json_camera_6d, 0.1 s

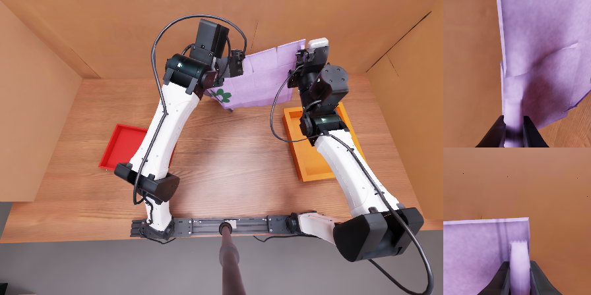R 239 -277 524, -2 -94 35, 97 -10 -21, 11. L -30 -260 560, 6 -50 86, 16 86 49, 11. Camera 796, 0 -33 -94
{"right": {"position": [0.239, -0.277, 0.524], "rotation": [-0.234, -0.339, -0.911, 0.972, -0.100, -0.213], "gripper": 0.011}, "left": {"position": [-0.030, -0.260, 0.560], "rotation": [0.985, -0.112, -0.129, 0.161, 0.859, 0.487], "gripper": 0.011}}

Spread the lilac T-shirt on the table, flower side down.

{"right": {"position": [0.245, -0.238, 0.546], "rotation": [-0.160, -0.341, -0.926, 0.987, -0.082, -0.140], "gripper": 0.000}, "left": {"position": [-0.021, -0.232, 0.553], "rotation": [0.989, -0.091, -0.114, 0.131, 0.895, 0.427], "gripper": 0.000}}
